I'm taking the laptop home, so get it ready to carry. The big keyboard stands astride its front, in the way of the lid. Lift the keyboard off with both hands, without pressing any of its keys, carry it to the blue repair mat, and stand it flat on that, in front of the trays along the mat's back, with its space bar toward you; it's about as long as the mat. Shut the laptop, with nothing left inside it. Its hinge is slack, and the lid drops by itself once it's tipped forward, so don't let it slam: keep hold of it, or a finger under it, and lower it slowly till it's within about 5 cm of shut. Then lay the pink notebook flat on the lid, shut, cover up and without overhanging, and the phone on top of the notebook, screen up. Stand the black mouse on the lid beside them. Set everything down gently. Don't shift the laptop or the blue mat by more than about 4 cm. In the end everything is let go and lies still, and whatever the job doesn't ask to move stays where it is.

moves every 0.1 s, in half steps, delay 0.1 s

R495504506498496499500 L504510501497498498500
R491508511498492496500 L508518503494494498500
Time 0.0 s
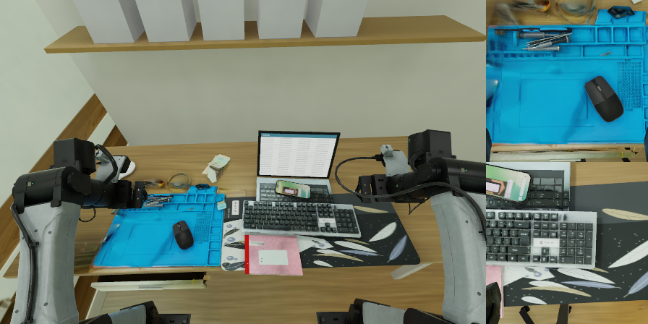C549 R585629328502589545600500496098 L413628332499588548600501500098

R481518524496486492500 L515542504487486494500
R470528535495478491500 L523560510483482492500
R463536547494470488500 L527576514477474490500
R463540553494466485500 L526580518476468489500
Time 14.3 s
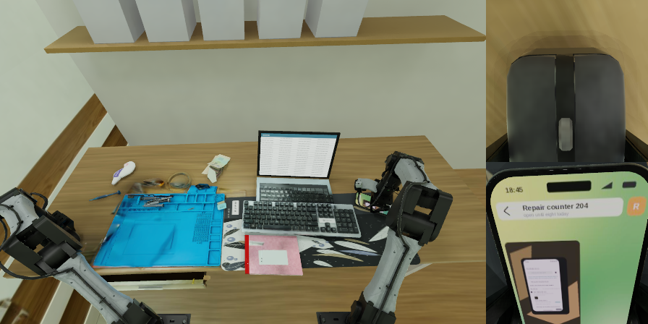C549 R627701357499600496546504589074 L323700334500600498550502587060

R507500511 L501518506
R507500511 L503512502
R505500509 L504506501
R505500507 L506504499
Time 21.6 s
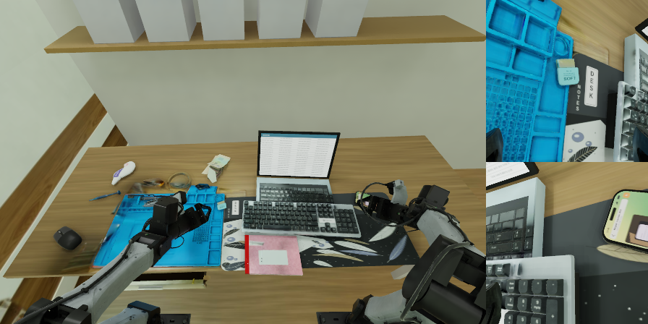C549 R606676344474568568590542492097 L459678343541562566579439508083

R491462508530510516500 L552452544533484488500
R491464508529510518500 L557446547535482485500
R488468503531512522500 L574450546535484482500
R489466504528510517500 L559450539531486484500
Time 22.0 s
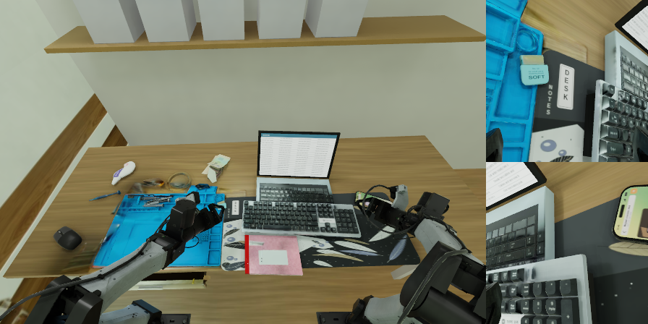C549 R604676343473561574585552488097 L471679345543557570577436505083

R489464504529510518500 L556446542533484480500
R488460503532510520500 L562442544535482479500
R486462499531512522500 L573446543533484478500
R483468499531512525500 L577452541534484476500
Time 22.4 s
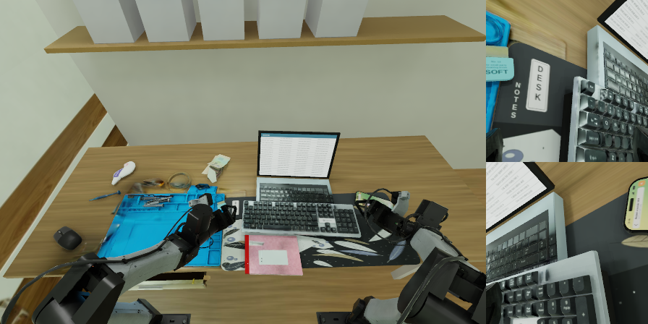C549 R602676341472554580577562486097 L481683345544553572575434502083

R483470499533512526500 L574446548537484473500
R486482502533510523500 L560456547535484475500
R488490503530508516500 L542466543531484476500
R495478509528504507500 L523452541529484477500
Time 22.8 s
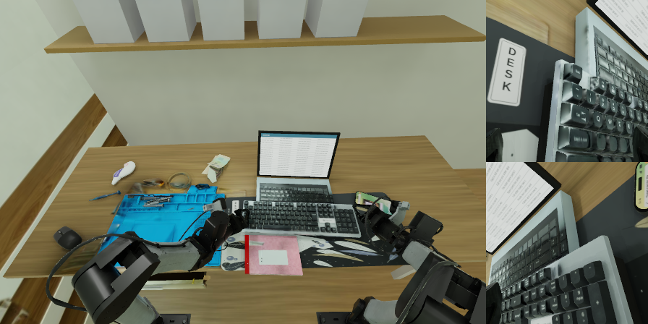C549 R599679339471544585566574484097 L490688347545548575573432500083

R499488512524500501500 L514452537526486480500
R500494513521498496500 L512454533525488481500
R497506508518498496500 L510466529521490483500
R496500505517498495500 L508470522518490486500
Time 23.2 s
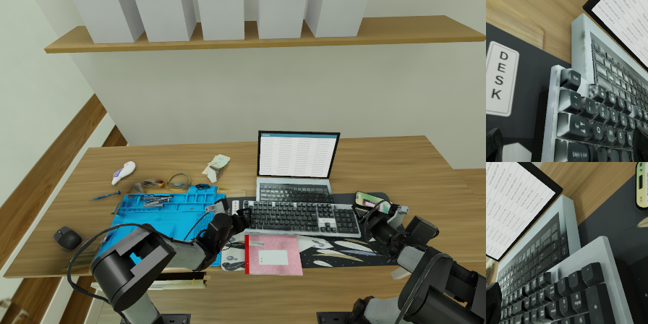C549 R599682339471540587563576485097 L491690349545543578571429499083

R495494506516496492500 L507464521517490488500
R497490508516496492500 L505462519517490488500
R495494506515496494500 L504468518514492488500
R493498502514496496500 L502472517513492490500
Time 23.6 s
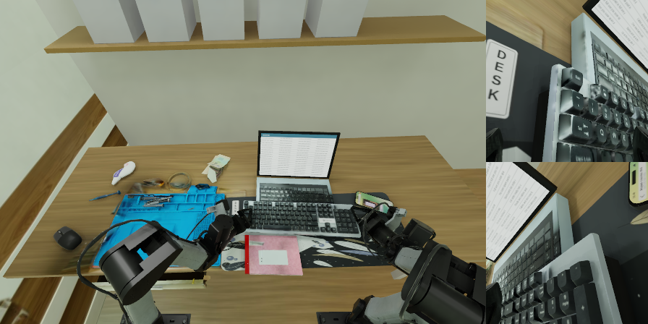C549 R599685340472539588563576486097 L492690349545542579570428498083

R493494502513496493500 L502472517513492490500
R493492502513496493500 L502468517513492490500
R492492504513496493500 L502466514513492490500
R493492502512496494500 L502464514513492490500
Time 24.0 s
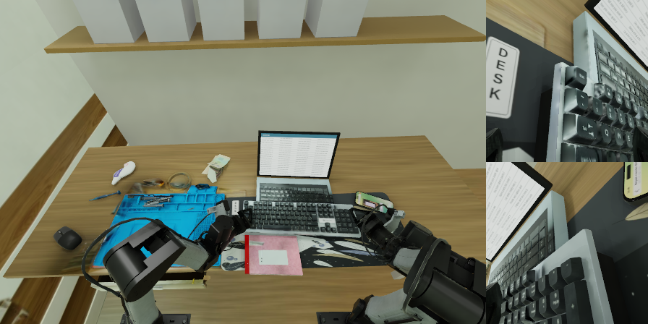C549 R599687340472539588563576486097 L492691350545541579570428498083

R493488502512496494500 L500464516513492490500
R493482502512496494500 L500464516513492490500
R493482502512496494500 L502468514512492492500
R493484502511496496500 L503476510509494495500
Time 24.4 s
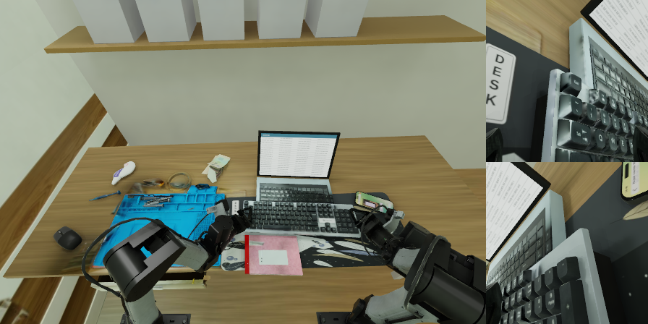C549 R599687340472539588563576486097 L492689351545538581568427497083

R493484502511496496500 L502484507505496497500
R493484502511496496500 L502490504
R495486503508496496500 L502494504
R498488503507498498500 L503496502
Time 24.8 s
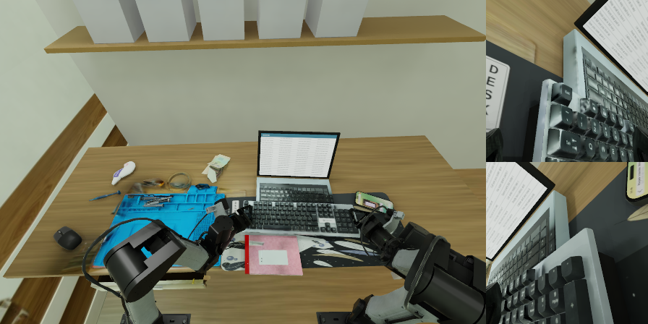C549 R598686340472536589564576489097 L492687351543535583567426497083

R498492503 L503496502
R499496502 L503496502
L503496502
hold
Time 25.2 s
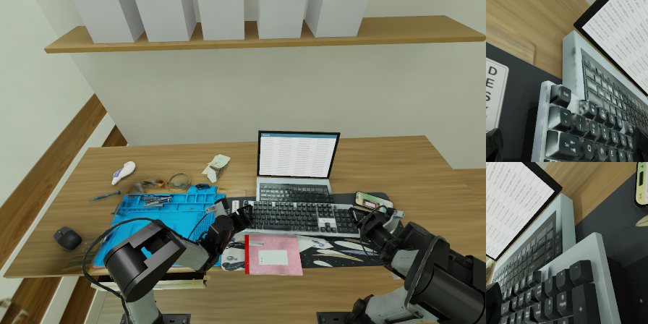C549 R598685340472534590565576492097 L492687351543535583567426496083

hold
hold
hold
R486502502 L515504497499502502515
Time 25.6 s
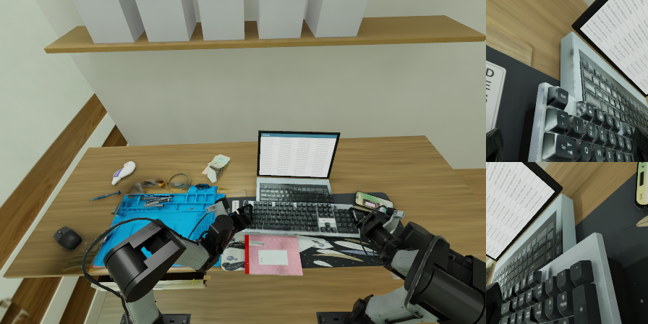C549 R598685340472534590565576492097 L493687352543534583567425496083

R473504505 L531504496499502502515
R462502506 L544504496499500502509
R468496508501504496500 L545512495
R471494505500500500500 L536514490497502500500
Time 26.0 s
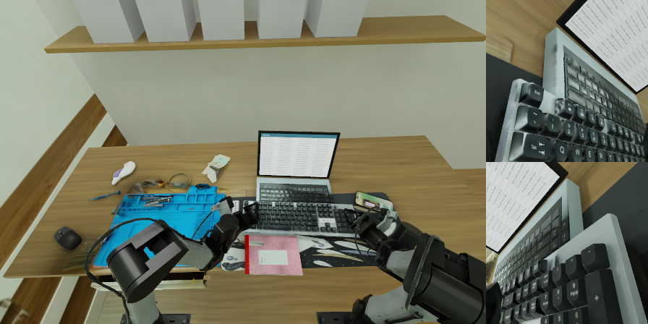C549 R593687340471536589565575491098 L499685352545533583566425494097

R460496499499492507500 L534506486497508495500
R451494494499482514500 L543490481500516487500
R439494490499476520500 L557480476501522483500
R439486493502474517500 L557466479505522481500
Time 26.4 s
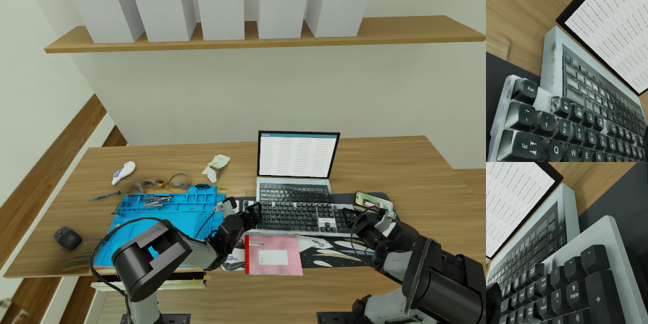C549 R593687341474536590566574489098 L499685352543533584566425495097

R443478495506474515500 L558454482507522478500
R443470498507472513500 L561442484509522476500
R446462501508472512500 L562430486510522475500
R446454501508472512500 L564416487513522474500
